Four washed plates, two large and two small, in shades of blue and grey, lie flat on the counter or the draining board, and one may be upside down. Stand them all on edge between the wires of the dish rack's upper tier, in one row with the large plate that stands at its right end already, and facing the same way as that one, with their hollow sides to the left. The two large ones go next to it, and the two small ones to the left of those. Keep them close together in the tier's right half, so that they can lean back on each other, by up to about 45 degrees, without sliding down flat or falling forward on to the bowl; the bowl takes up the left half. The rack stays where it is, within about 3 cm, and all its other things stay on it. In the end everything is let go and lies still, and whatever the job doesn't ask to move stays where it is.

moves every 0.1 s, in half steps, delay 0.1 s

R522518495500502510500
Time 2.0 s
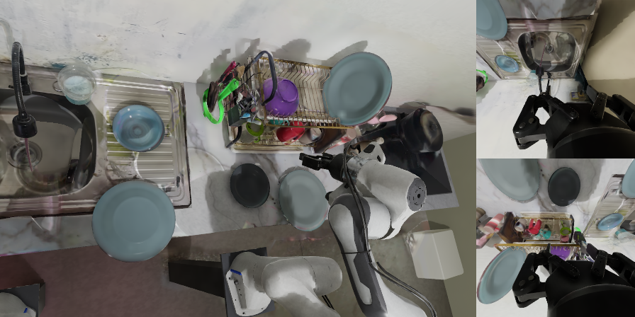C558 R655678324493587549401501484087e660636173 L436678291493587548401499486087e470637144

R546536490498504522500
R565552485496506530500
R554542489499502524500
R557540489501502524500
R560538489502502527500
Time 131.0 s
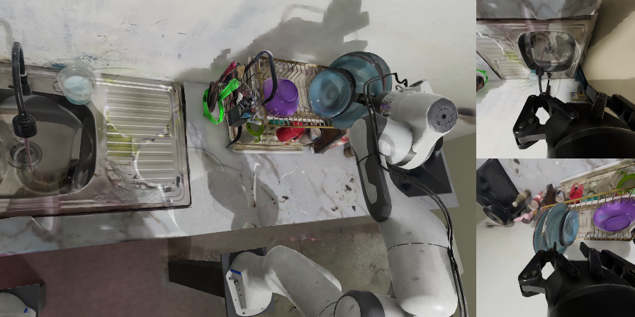C558 R690650366532578554405527518061e640611217 L436678291493587548401499486087e470637144

R492514481496492505500
R492516484496492505500
R491516485496494505500
R491514485496494505500
R493512487496494505500
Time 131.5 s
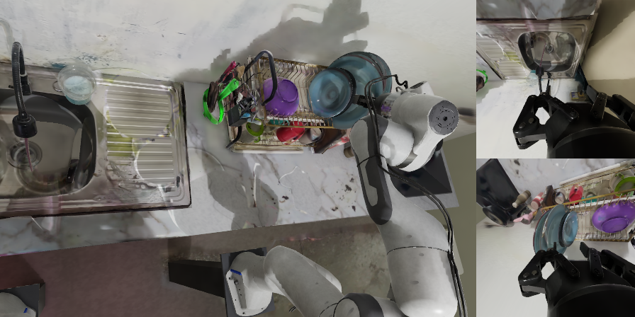C558 R690651365531578554405527517061e640612215 L436678291493587548401499486087e470637144

R496506489
R498502493
hold
hold
hold
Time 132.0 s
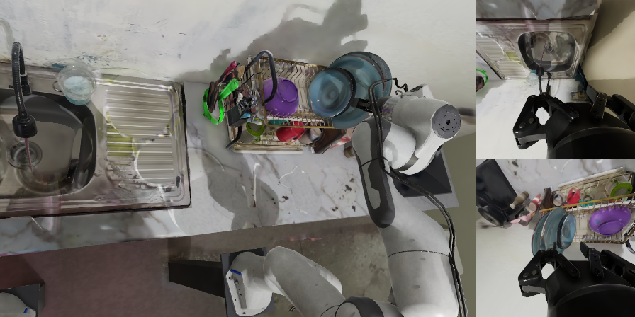C558 R689652363528580553404525513061e640612214 L436678291493587548401499486087e470637144

hold
hold
hold
hold
hold
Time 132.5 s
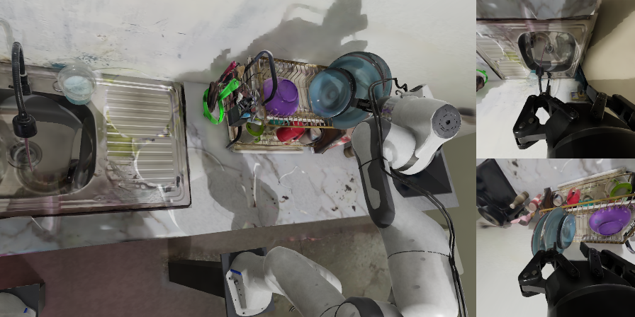C558 R689652363528580553404525513061e640612214 L436678291493587548401499486087e470637144

hold
hold
hold
hold
hold
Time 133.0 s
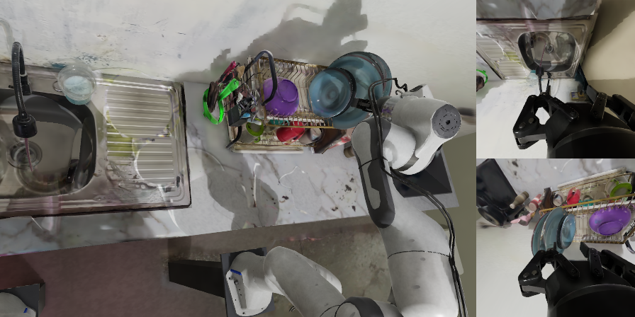C558 R689652363528580553404525513061e640612214 L436678291493587548401499486087e470637144

hold
hold
hold
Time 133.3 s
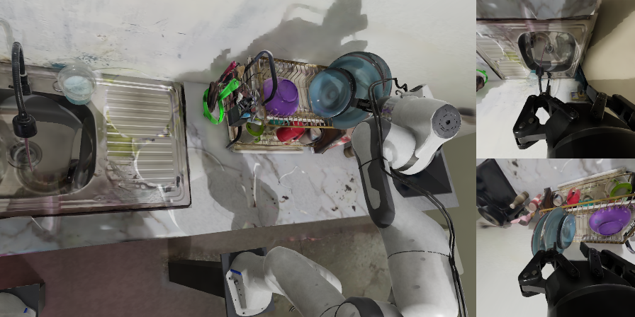C558 R689652363528580553404525513061e640612214 L436678291493587548401499486087e470637144

hold
hold
hold
hold
hold
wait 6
done
